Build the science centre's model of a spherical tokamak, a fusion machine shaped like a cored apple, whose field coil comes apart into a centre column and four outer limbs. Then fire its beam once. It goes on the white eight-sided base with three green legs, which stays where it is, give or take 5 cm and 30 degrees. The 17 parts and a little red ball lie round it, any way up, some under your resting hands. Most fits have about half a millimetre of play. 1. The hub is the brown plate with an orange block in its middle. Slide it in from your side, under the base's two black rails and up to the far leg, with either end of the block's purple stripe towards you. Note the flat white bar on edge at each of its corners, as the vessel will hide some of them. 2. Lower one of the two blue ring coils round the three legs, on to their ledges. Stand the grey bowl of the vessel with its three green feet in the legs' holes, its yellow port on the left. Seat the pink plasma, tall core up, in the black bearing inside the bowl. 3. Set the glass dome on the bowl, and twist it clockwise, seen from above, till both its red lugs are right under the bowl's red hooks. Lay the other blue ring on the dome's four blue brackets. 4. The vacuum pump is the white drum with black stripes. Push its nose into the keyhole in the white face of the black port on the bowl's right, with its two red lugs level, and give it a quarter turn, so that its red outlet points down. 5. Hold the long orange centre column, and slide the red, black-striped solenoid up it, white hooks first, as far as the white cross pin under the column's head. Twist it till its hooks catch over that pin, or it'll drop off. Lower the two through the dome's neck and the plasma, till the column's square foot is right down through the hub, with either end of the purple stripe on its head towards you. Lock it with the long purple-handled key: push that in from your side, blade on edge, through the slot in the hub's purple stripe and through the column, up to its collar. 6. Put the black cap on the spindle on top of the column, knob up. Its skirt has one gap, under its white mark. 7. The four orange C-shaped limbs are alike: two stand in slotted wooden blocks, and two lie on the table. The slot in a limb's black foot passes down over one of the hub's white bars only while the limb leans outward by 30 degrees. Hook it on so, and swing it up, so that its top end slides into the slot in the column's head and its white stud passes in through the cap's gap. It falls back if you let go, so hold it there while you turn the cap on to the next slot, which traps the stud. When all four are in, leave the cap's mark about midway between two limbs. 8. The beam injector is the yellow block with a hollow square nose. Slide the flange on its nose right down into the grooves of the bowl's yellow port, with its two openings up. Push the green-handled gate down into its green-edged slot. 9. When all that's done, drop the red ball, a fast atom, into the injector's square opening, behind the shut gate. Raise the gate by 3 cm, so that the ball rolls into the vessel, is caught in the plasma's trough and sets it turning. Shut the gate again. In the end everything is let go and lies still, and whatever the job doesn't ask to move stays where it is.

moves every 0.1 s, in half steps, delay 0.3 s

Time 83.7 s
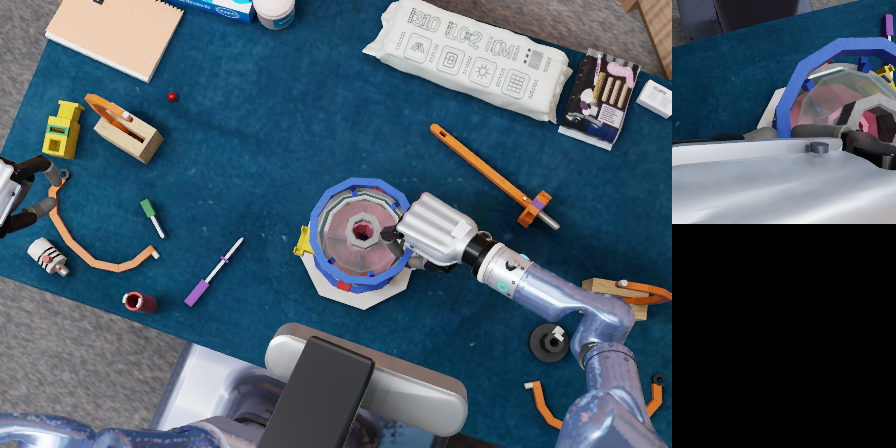C581 R529787286462586465420490559010e578707226 L406762305572569508528459587016e370693237

R501512502
R501504502
hold
hold
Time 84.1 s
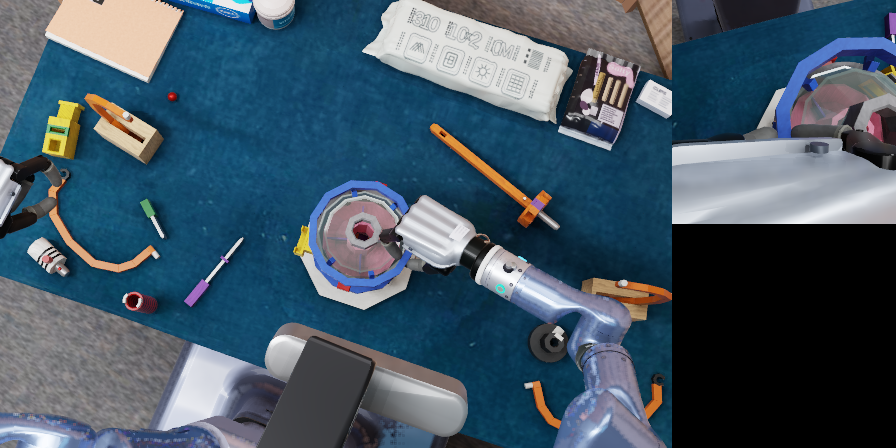C581 R529789286462586464420490559010e578709226 L406762305572569508528459587016e370693237

hold
R502500499500502500521 L491502499498496501534
R502500499500502500521 L483504499497492499534
R506496498500500500511 L463508498490480495517
R511490501500500500505 L448512497485470493505
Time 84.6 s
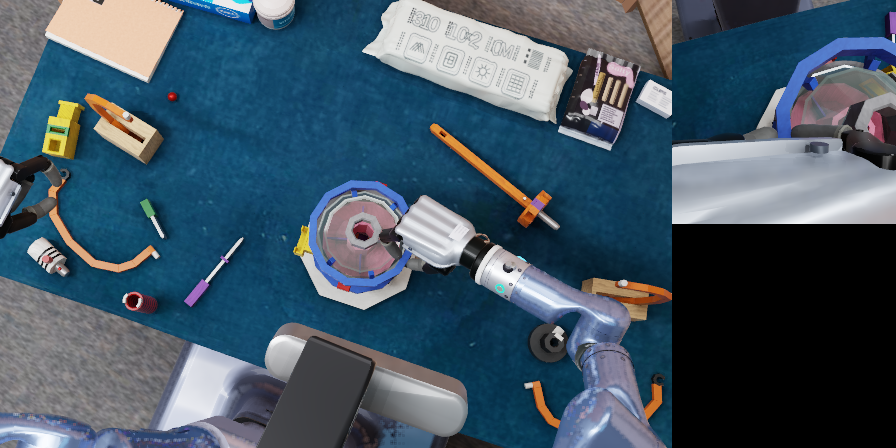C581 R529790286462586465420490560010e578709227 L406762305572569509528459587024e370693237

R523480500 L434516493480464492500
R535472499 L430516492477460489500
R557470481504516501500 L423516490479458488500
R571472461510530503500 L425516490481458487500
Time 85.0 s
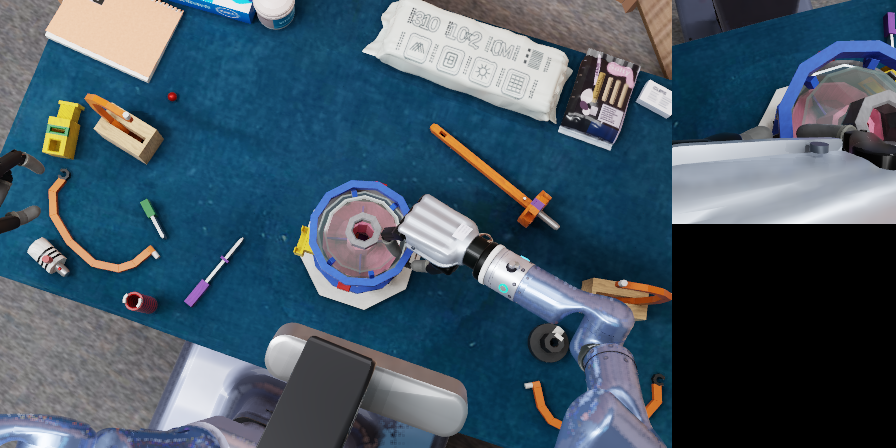C581 R531787286462585464421489560020e580707224 L396763306573566517508466594045e371690235

R575478447510540505500 L422518488483458489500
R575480447512544504500 L423516486485458488500
R574482445511544507500 L423516484489456487500
R574480445511544507500 L422514482493456485500
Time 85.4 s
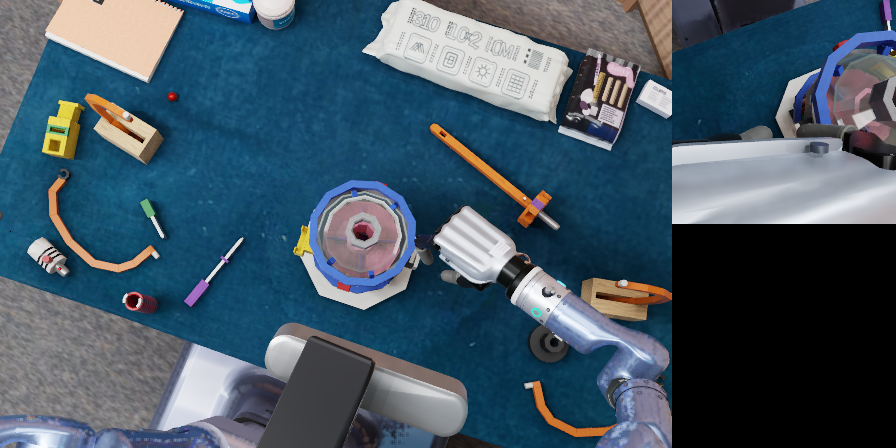C581 R542782281457587475430485569020e585702215 L381765305572563530480478595045e373686233

R574478443511544507500 L424514481495456485500
R574480443511544507500 L423514484497454486500
R574480443513544506500 L430516486499456485500
R574480443513546506500 L435518488503458484500
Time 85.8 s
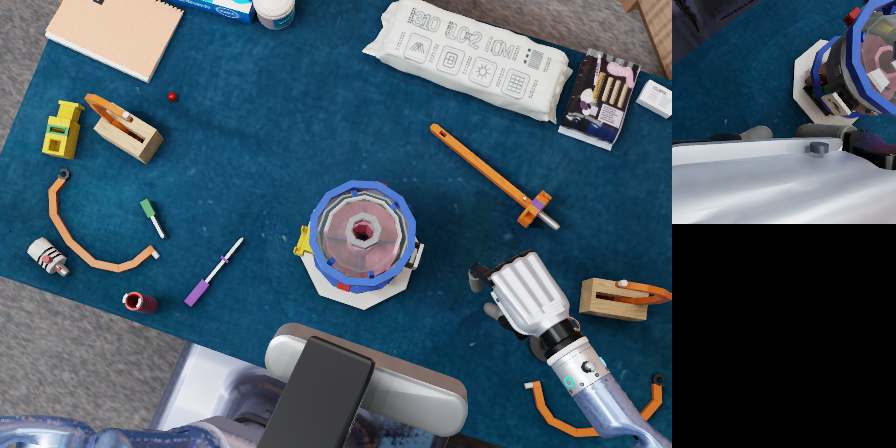C581 R558778270451587498454476586020e591698197 L364768302565559549448487585045e374684233

R574480445513546506500 L437520488506458485500
R574482445513544506500 L437524490506458487500
R574480443513544506500 L443528494509458489500
R574480443513544506500 L444530498509458489500
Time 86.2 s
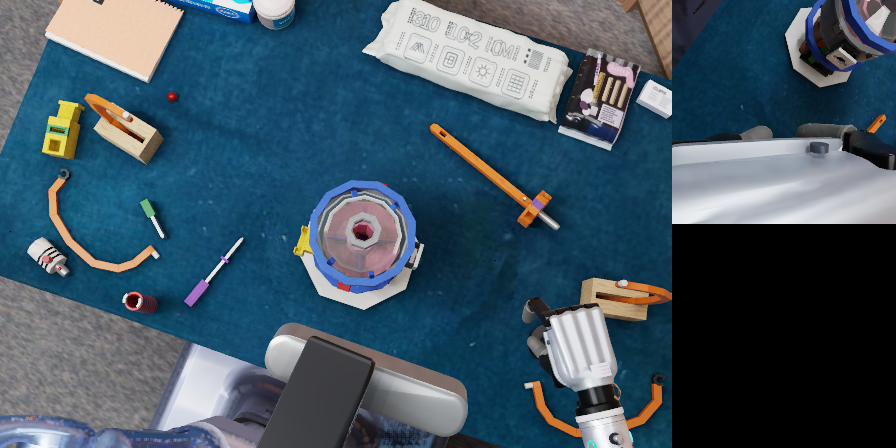C581 R574774258451584522484466593020e594697183 L346771298550553569421494562045e373686234

R565484450513538506500 L453538503509458490500
R559486455512534504500 L458542508512458492500
R538490470507524502500 L479556520514458491500
R523494482505516502500 L488562527513458494500
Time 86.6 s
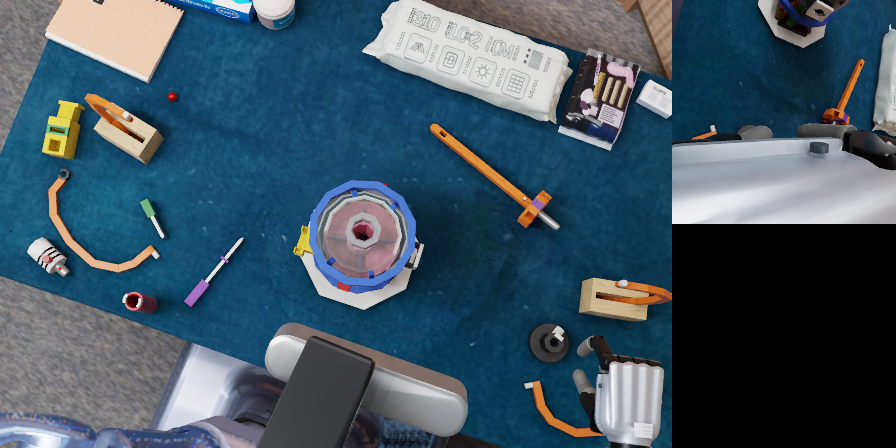C581 R589770247458579544514458589020e594700172 L333778294528546584405499532045e370693238

R508496493503506501500 L522574541511460496500
L541578545510460499500
L568576544508468497500
L574566536504472501500
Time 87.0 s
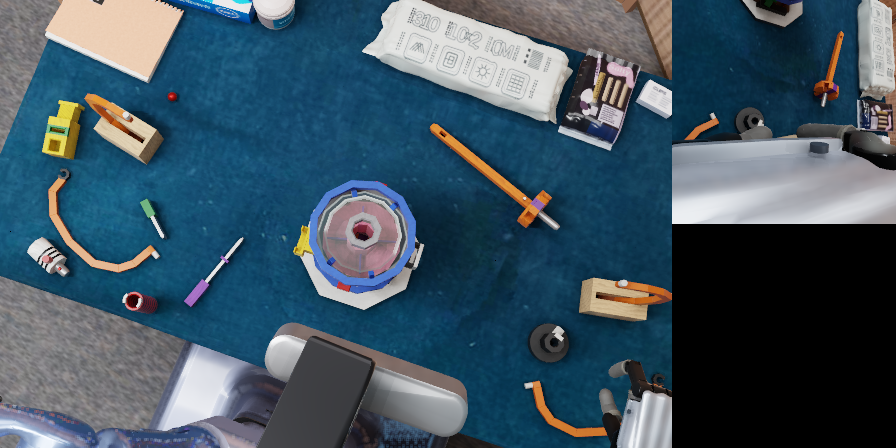C581 R597769241465576554528454584020e594703168 L328792296501540592400504499045e369710248

L584560522502474499500
L589554512499472498500
L591548494497472497500
L594544485497472497500
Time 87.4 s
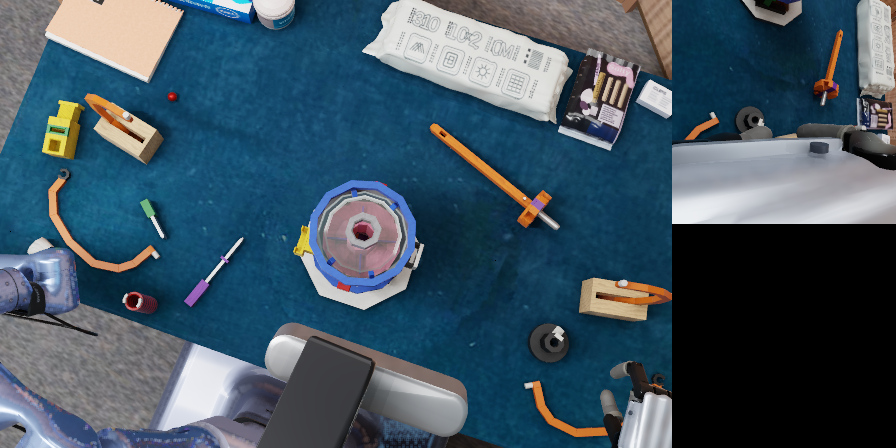C581 R597769241465576554528453584020e594703168 L345811302478538590404506474046e381736263

L593538468494470494500
L591534458495470491500
L580526456495474491500
L572526457492476490500e554510517
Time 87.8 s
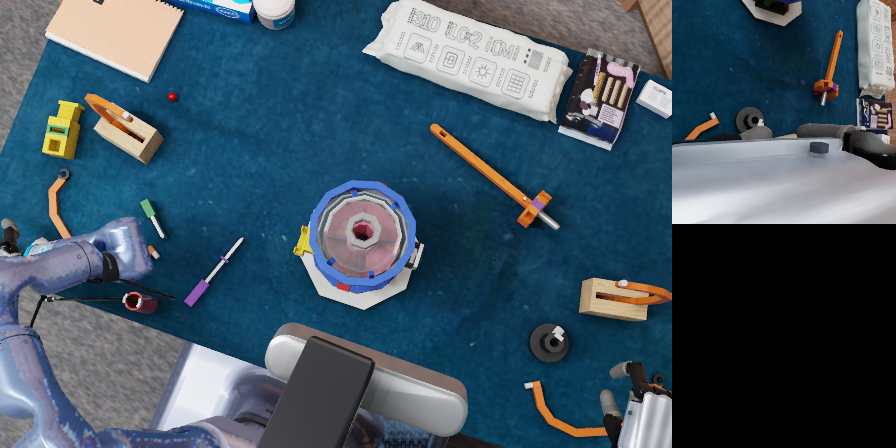C581 R597769241465576554528453584020e594703168 L362820299464542583410507457046e395748270

L547514471496482493500e541496520
L528508488497492499500
L509502495
hold
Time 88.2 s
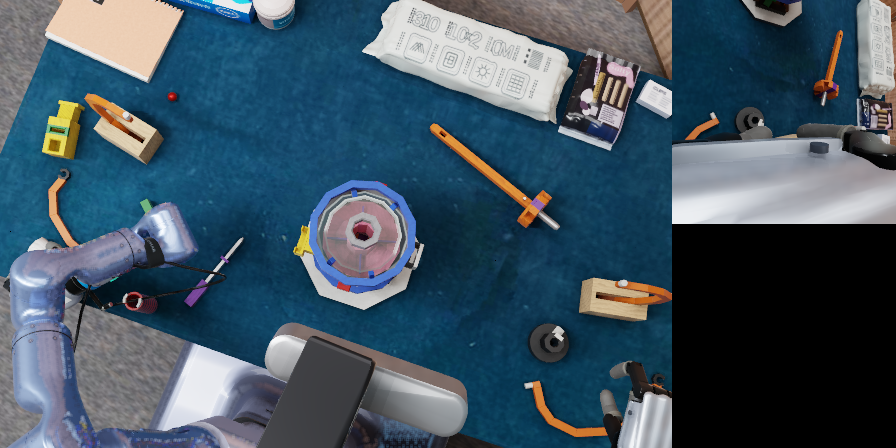C581 R597769241465576554528454584020e594703168 L378826290452549573420511440046e407754272

hold
hold
hold
L496512506500500500506
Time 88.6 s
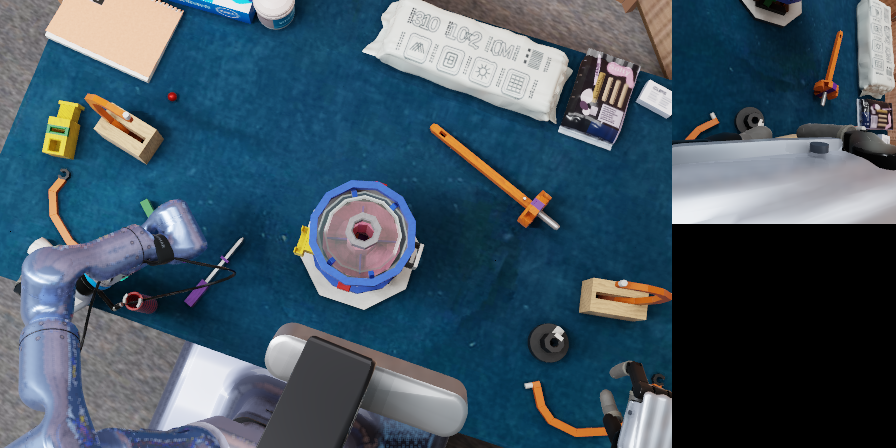C581 R597769241465576554528454584020e594703168 L380827289450549571422510438046e410754273

L493522511500500500506
L493524511
L492518509
L494512506
L496510506
L496510506e510496505
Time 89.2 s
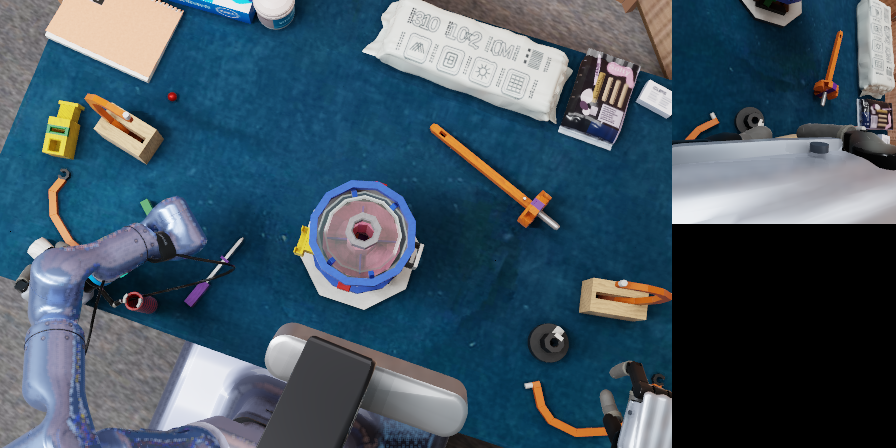C581 R597769241465576554528454584020e594703168 L379830291450550571422510438048e412755273

L496512506e512496504
L493510511
L496510506
L497506503
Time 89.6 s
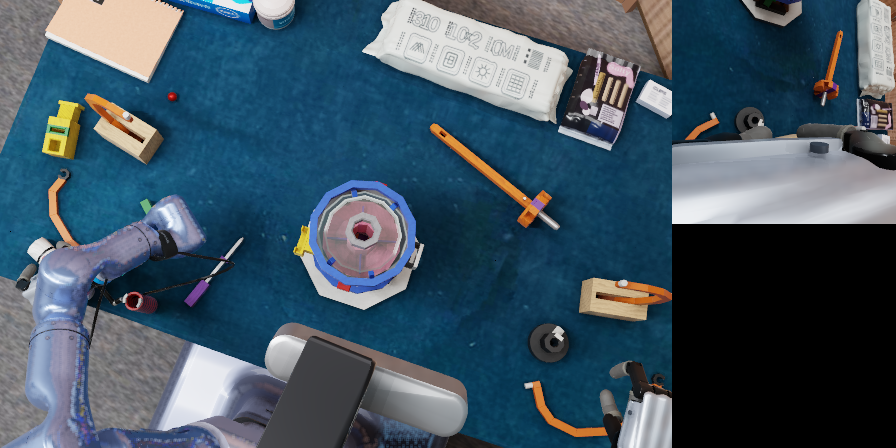C581 R597769241465576554528454584020e594703168 L379832291450550571422510438048e414756273

hold
hold
hold
hold
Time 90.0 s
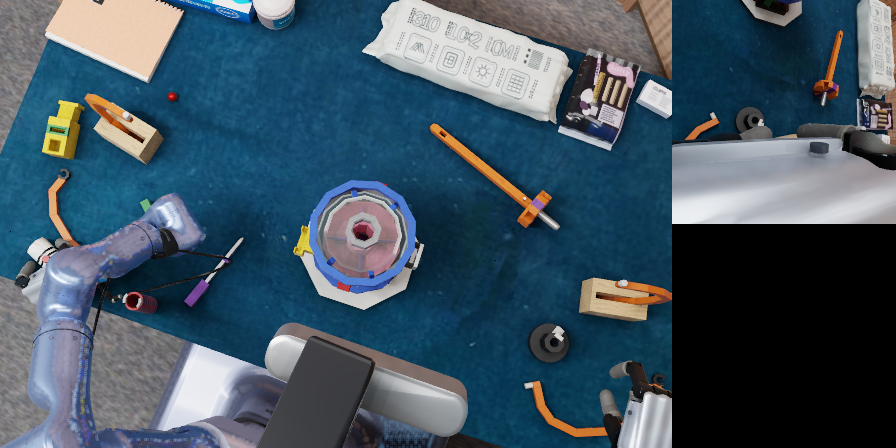C581 R597769241465576554528454584020e594703168 L378834292450549571422510438048e416756273

R491500503502498499528 L502502499500502500460
R480498509504494499528 L500502500500500500460
R452494521508482499515 L500494500500500500468
R430490530512474498505 L502486499502500499468
R411488537514468497500 L500464506503502501468
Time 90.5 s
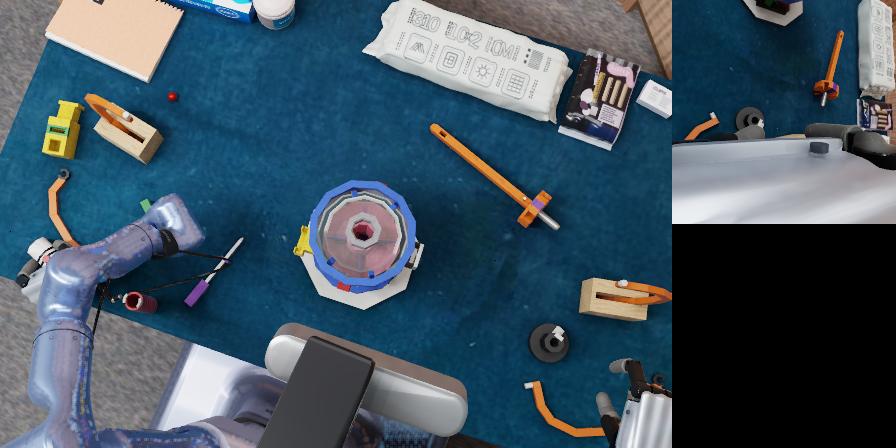C581 R596769241465576554527453584038e594703168 L378834293450549571422510439037e415756274

R402486542516464497500 L500450513503504501490
R398486543518464496500 L498434543513512502490
R398486543515464495500 L498426568522518503490
R398486543515462495500 L500420580525524506490
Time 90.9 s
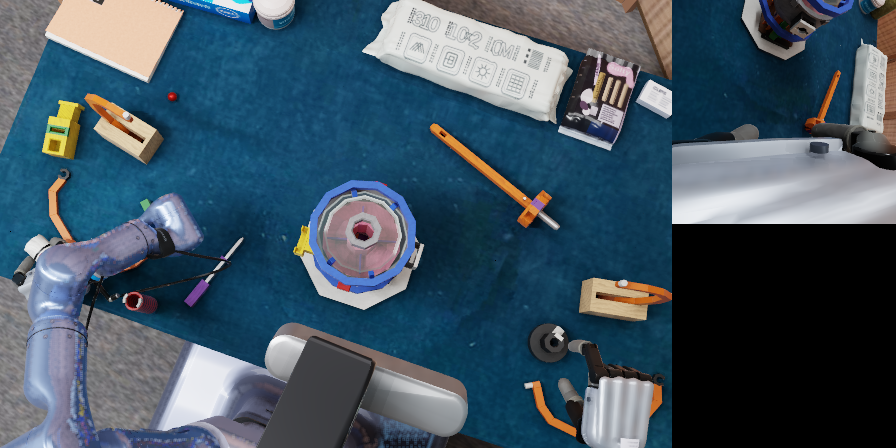C581 R580767248456573552510446583044e596708171 L377829294451547573421510440037e413753275

R398488543518462496500 L504422581525526506490e488440521
R398488541516464497500 L507422582526530508490e492438520
R398488541515464495500 L507420584527534510490
R398488543517462494500 L514422580524536509490
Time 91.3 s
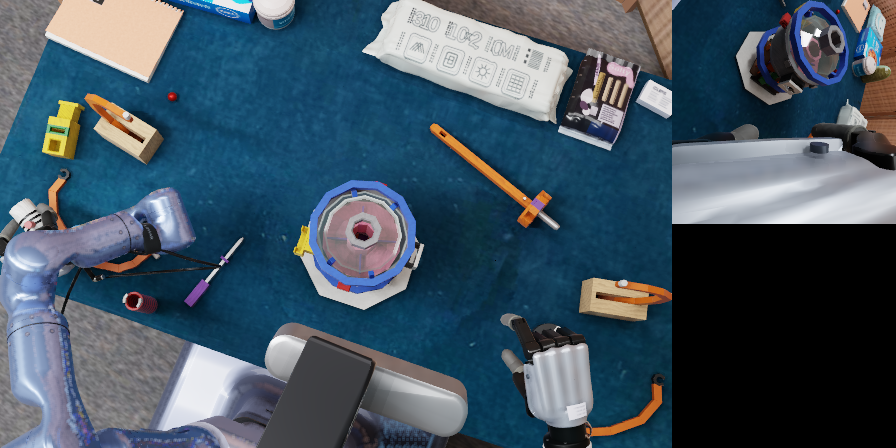C581 R559764257445569547486436576044e598714179 L376813308459533585413516453037e407743278

R398488543517462494500 L518420578524536509490
R398486543515464495500 L528420575523538507490
R398488543515464495500 L535420571523540507490
R398488543515464495500 L545424563523542507490
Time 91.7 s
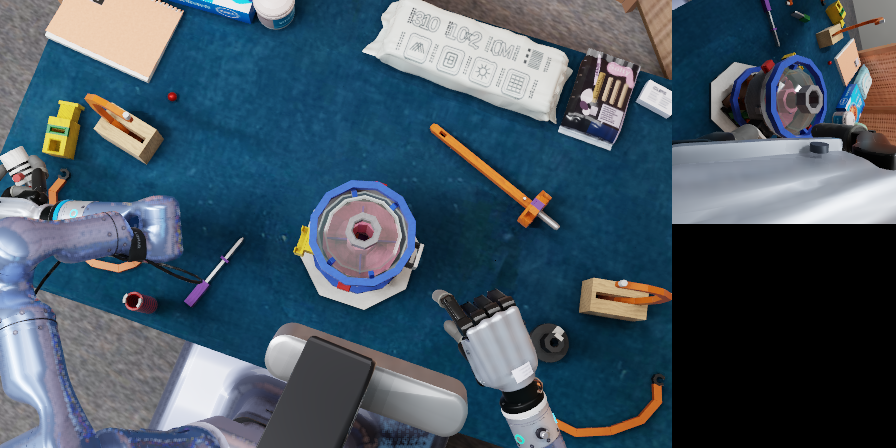C581 R538761266435566539465429561044e597720192 L378796326480512597404517478037e404732281

R398488543517464494500 L551426557522544507490
R409488537516468497500 L560432547520544508490
R419490534514470497500 L566434539517544507490
R444492523509480497500 L575442529513546506490
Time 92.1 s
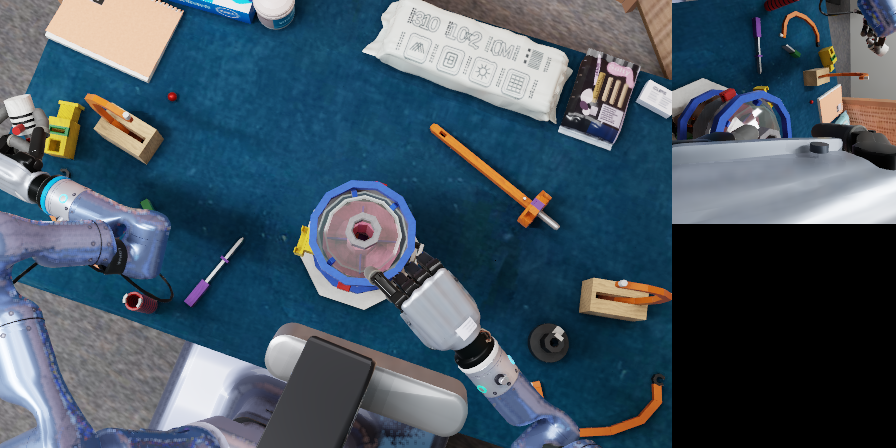C581 R516759274429565528448425542044e593724208 L386779341509493599401513510037e402723281

R465494514506488498500 L579444522515546506490
R485498507 L585454509512548504490
R497500503 L589458501508548506490
L592466490506546506490
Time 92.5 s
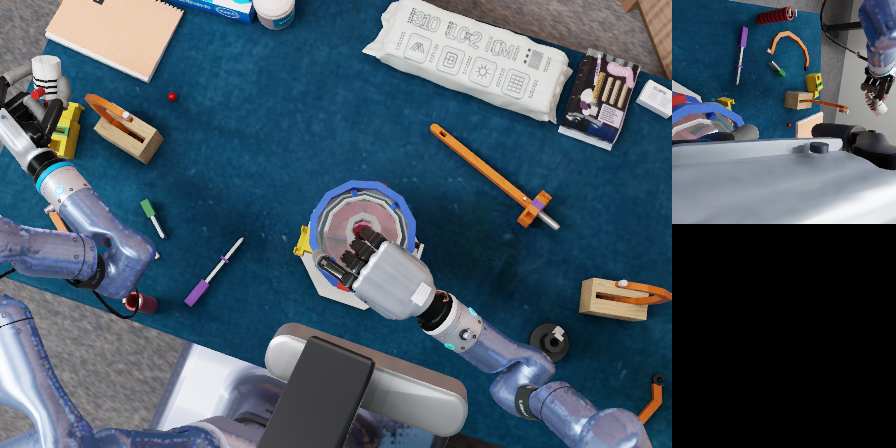C581 R502757280426564520441424525044e585727220 L401765349542482589410505543037e400716280

L595470480506546504490
L597478469503548503490
L598480460503548503490
L597488450501546504490
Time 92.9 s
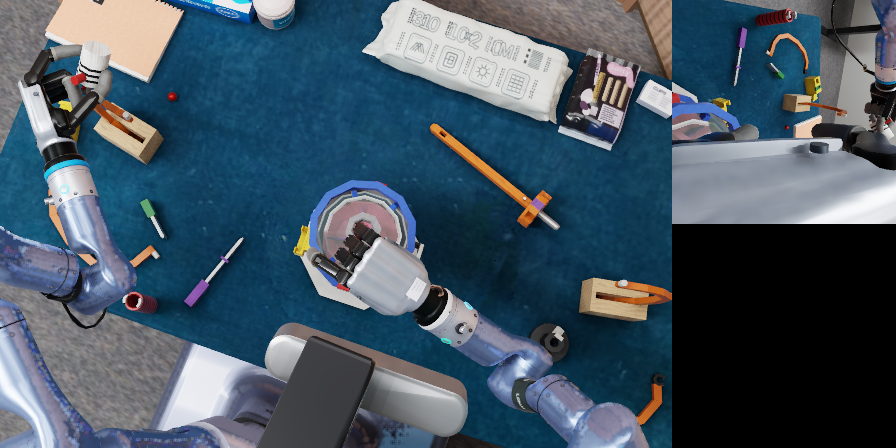C581 R501757281426564519440424524044e584727221 L421756349570477567431498572037e399710279

L596490446501546504490
L591496439501546502490
L587500432501546502490
L581504428499544503490
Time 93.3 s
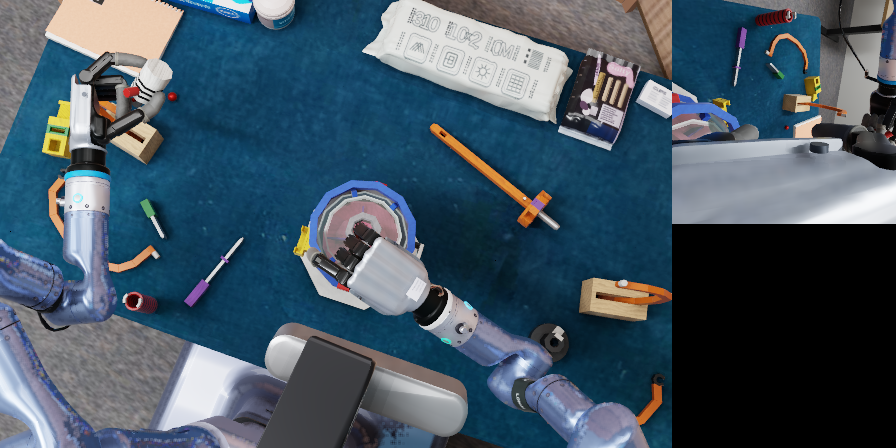C581 R501757281426564519440424524044e584727221 L442752340590478538460494592037e399706278

L578506425501544502490
L574510420501544504490e493504498
L571514417501544504490e496506499
L565518417501544502490
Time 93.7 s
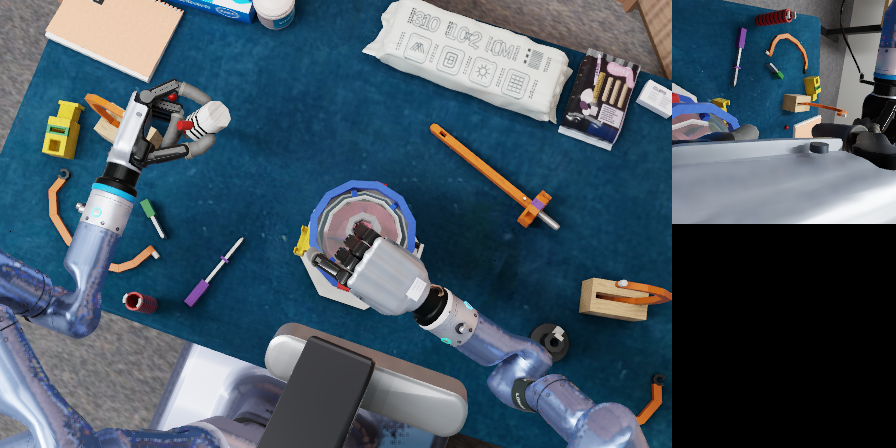C581 R501757281426564519440424524044e584727221 L461751326598478504494492600037e399704277

L561524414503544503490
L557534413506546504490
L555538414508546504490
L544540426508540504490
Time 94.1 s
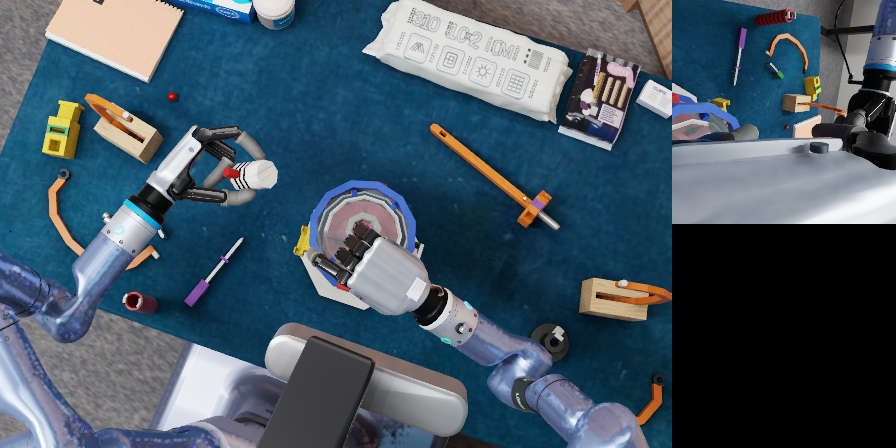C581 R501757281426564519440424524044e584727221 L477754307594480471527491596037e399706278

L537536435507538502490
L524526458504526501490
L515518476504514501490
L507506489503506501490
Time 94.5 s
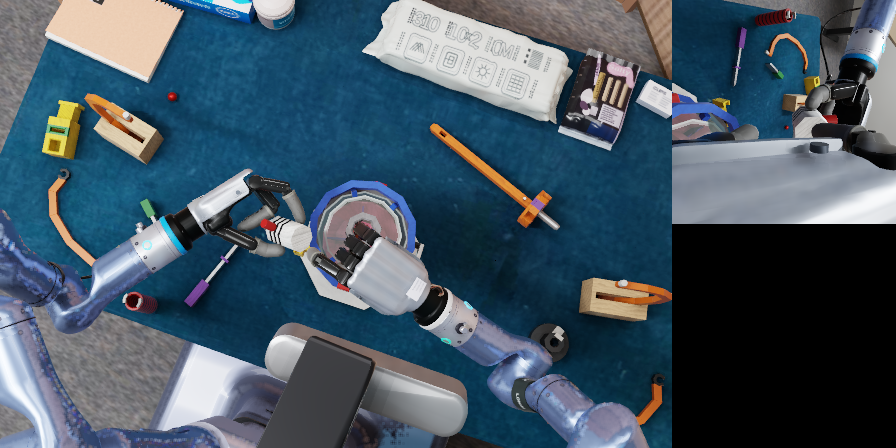C581 R501757281426564519440424524045e584727221 L488761290580484442557488581037e403712281

L502500495
hold
hold
hold
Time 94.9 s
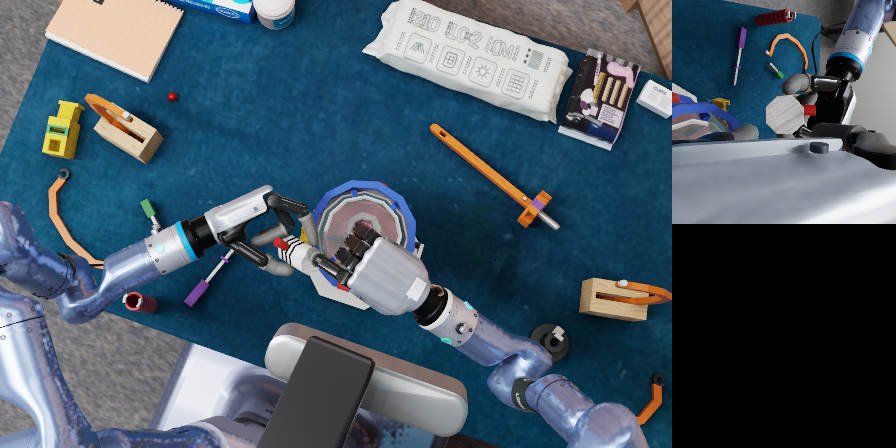C581 R501757281426564519440424524045e584728222 L491764285574486434565486575037e406714282

R488510502500502500507
R480518505502502499507
R479518505500502500505
R483514506
R488508502
R491508503
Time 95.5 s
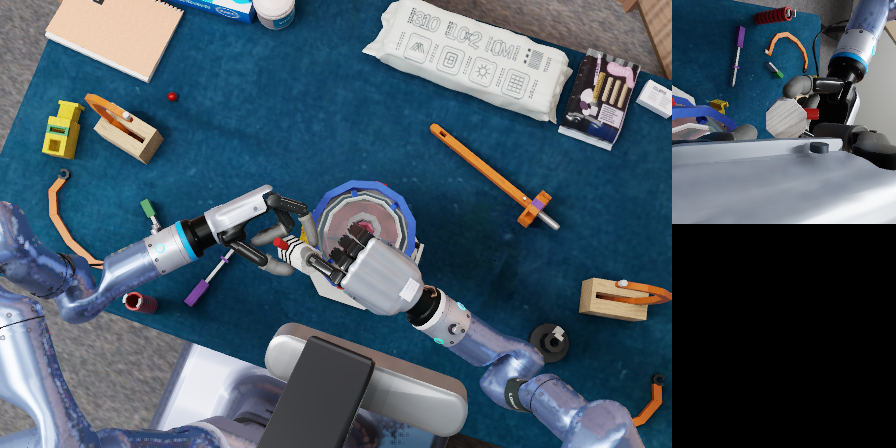C581 R499759281426564520440423524047e583730222 L491764285574486434565487575037e406714282

R489508504
R487510505
R487510505
R491508503
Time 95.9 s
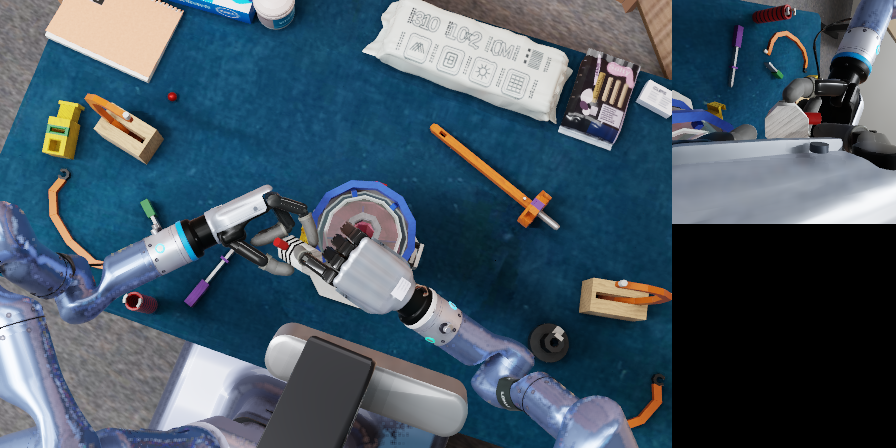C581 R496761282426564520441423524047e582732223 L491764285574486434565487575037e406714282

R494504502
hold
hold
hold
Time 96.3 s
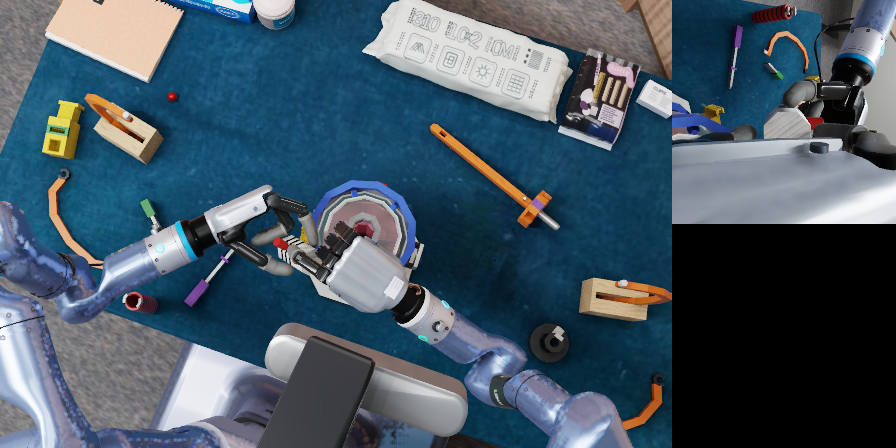C581 R494762282426564520441423525047e581734224 L491764285574486434565487575037e406714282

R498500501500500500460
R498500501500500500460
R500500500500500500469
R500502500500500500469
R500502500500500500469
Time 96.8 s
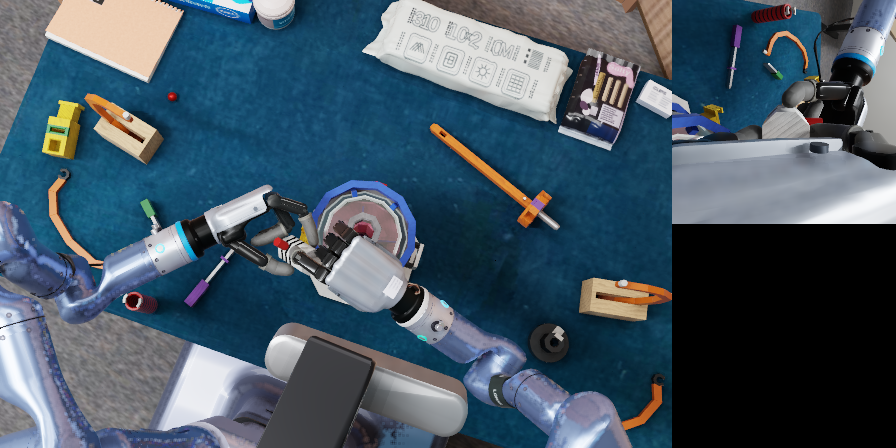C581 R494762282426564520441423524036e581734224 L491764285574486434565487575037e406714282

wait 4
L500500500500500500521
L500500500500500500521
L500500500500500500516
L501500502500500500505
